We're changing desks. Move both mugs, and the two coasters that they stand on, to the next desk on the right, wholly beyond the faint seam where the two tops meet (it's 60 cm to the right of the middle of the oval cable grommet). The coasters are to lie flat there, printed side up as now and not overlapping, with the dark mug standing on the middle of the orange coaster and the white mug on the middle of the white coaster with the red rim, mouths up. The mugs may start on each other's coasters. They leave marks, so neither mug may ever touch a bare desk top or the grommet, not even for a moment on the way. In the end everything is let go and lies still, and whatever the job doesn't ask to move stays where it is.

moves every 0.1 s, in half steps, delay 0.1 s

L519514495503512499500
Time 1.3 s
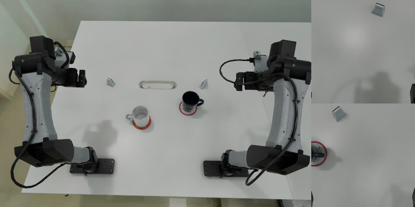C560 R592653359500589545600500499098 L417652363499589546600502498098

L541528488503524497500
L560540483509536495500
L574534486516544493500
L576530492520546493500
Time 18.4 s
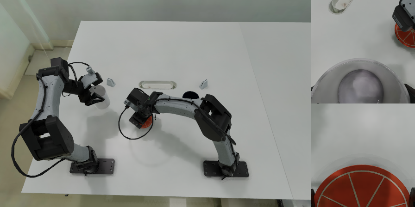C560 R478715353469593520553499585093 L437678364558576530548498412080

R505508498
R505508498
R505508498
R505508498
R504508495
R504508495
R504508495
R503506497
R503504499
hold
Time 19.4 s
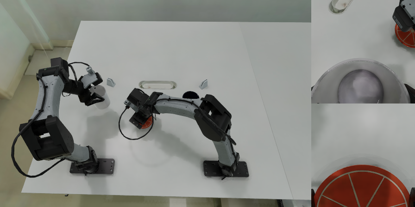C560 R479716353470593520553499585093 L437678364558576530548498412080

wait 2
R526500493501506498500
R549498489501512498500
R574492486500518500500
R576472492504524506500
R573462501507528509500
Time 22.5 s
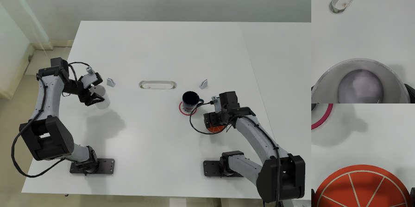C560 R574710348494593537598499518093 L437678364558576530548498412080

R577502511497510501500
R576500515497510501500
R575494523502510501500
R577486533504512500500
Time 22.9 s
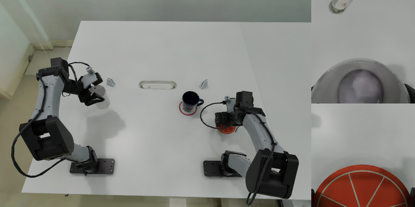C560 R588712347498594533600500507093 L437678364558576530548498412080

R581482539507512498500
R583484541507514498500
R584486542507514498500
R586488545507514498500
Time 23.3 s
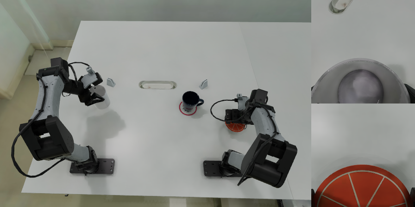C560 R602712350502595533600500496093 L437678364558576530548498412080

R586488545507516498500
R587488547507516498500
R587488547507516498500
R589490548507518498500
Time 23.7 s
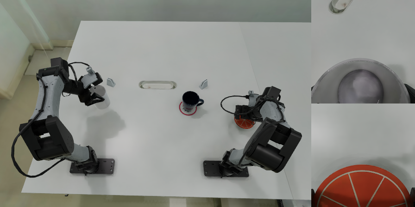C560 R615713355505594532599500486093 L437678364558576530548498412080

R588492550507520498500
R588494550507520498500
R587494552505522498500
R590496551505524498500
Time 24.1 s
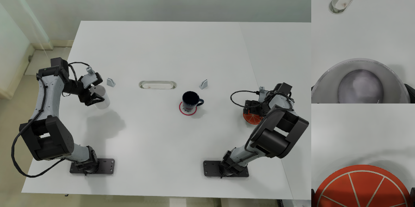C560 R628713361508594533597500477093 L437678364558576530548498412080

R590496551505526498500
R590498549503526497500
R590500549501528498500
R590502549501528498500
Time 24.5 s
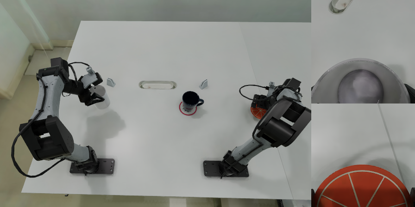C560 R640713369512594533594500467093 L437678364558576530548498412080

R589504546501530498500
R587508541498530499500
R585510540497530501500
R583512539497530503500
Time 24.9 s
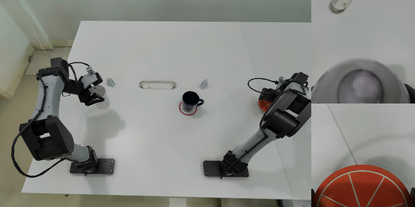C560 R654714377517593534590500457093 L437678364558576530548498412080

R582512537495530502500
R582514532495530502500
R580516532495530502500
R554516515494524504500
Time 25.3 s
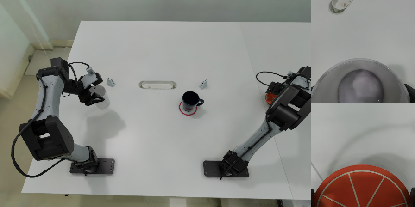C560 R667714386521592533585500447093 L437678364558576530548498412080

R549516511494524504500
R544516509491522505500
R550514515494522504500
R538518507495518502500
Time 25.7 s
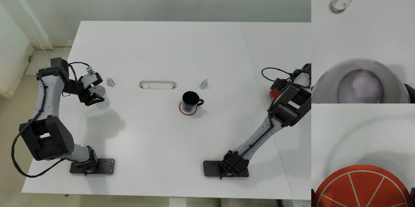C560 R675714391523592531580500440093 L437678364558576530548498412080

R529520497492516503500
R527520496492516503500
R532516502493514502500
R528516500495514502500
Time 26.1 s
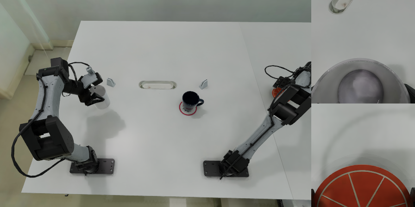C560 R679715393524593529577500436093 L437678364558576530548498412080

R523518496495514502500
R523518496495514502500
R523518496493512502500
R522518498493512502500
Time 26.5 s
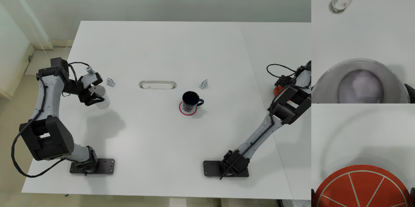C560 R682715395525593529575500434093 L437678364558576530548498412080

R517518494493510502500
R511518489495510502500
R509518488495508502500
R509516488495508502500
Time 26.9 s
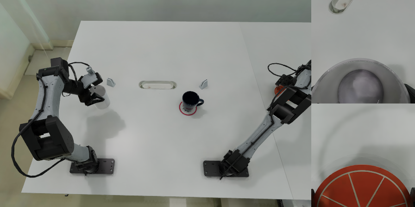C560 R683715395525593528574500433093 L437678364558576530548498412080

R509516488495508502500
R508516490495508502500
R509514493496506500500
R507510494
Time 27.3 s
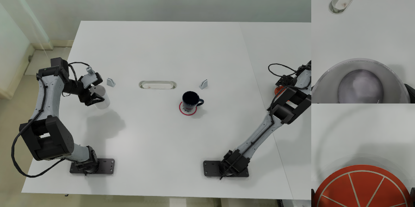C560 R684717395525593526572500431093 L437678364558576530548498412080

R503504497
hold
hold
hold
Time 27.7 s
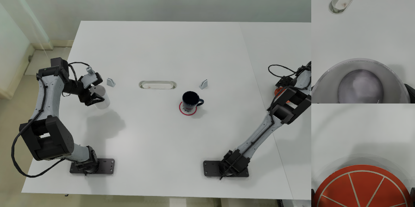C560 R684718394525594524571499430093 L437678364558576530548498412080

hold
R499512502
R499526502
R499534502
R499538502
R501532503
R503532503
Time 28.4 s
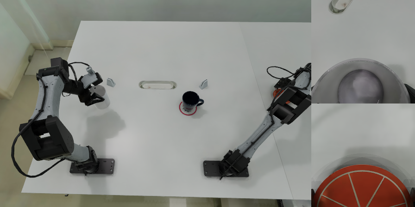C560 R684721394525594524571499430093 L437678364558576530548498412080

R501528503
R499520502
R500516500500500500514
R498516499500500500506
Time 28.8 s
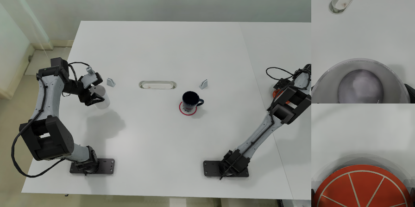C560 R684723394526593525571499430094 L437678364558576530548498412080

R496516499
R496516499
R496512499
hold
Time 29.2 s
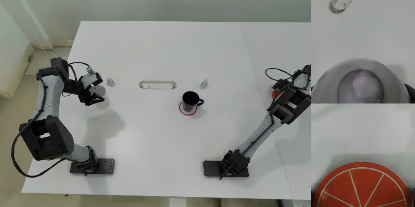C560 R684725394525594524571499430098 L437678364558576530548498412080

R502484505
R506464507
R487438501500492500500
R462420492499486502500
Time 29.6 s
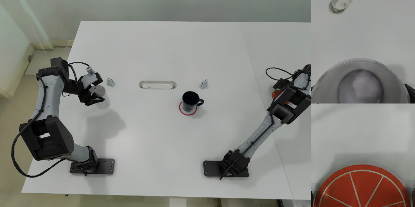C560 R685723395526593525571499430098 L437678364558576530548498412080

R429428478499476504500
R412416478502466501500
R412406489508460497500
R415406509516456493500
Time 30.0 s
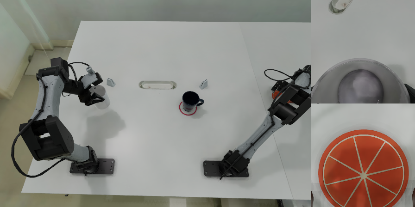C560 R677720388520596521576498435098 L437678364558576530548498412080

R411418514517452494500
R410432510514454497500
R408436509514454497500
R408434509514454497500
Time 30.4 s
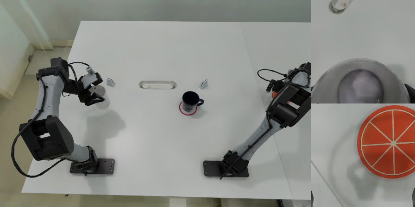C560 R664713386516595527586500450098 L437678364558576530548498412080

R409434507514454497500
R408434504514454497500
R409436503514454497500
R403440500513454499500
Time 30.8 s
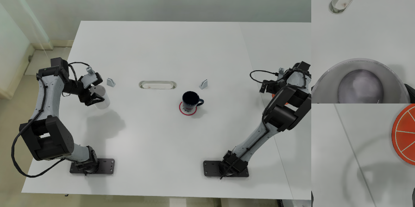C560 R651708385510594532594501467098 L437678364558576530548498412080

R401442500513454499500
R400444497513454501500
R397448494513454501500
R396450491512454503500
